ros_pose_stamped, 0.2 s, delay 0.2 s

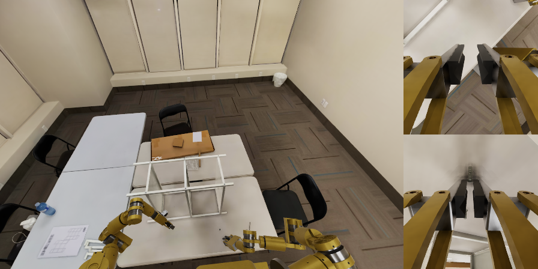R 281 -125 17, 37 22 -90, -51 86 0, 8. L 323 245 300, -4 -32 -95, -65 -71 26, 17. Camera -43 52 1480, 70 -5 -71, -9 -100 -2
right_pose: {position: {x: 0.2812, y: -0.1246, z: 0.0175}, orientation: {x: -0.256, y: 0.941, z: 0.058, w: 0.213}}
right_gripper: {position: 0.0078}
left_pose: {position: {x: 0.3230, y: 0.2450, z: 0.3000}, orientation: {x: 0.924, y: -0.348, z: 0.038, w: 0.157}}
left_gripper: {position: 0.0175}

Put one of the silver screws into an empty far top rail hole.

right_pose: {position: {x: 0.2842, y: -0.1405, z: 0.0455}, orientation: {x: -0.134, y: 0.972, z: 0.087, w: 0.171}}
right_gripper: {position: 0.0026}
left_pose: {position: {x: 0.3245, y: 0.2476, z: 0.3007}, orientation: {x: 0.923, y: -0.349, z: 0.038, w: 0.157}}
left_gripper: {position: 0.0174}
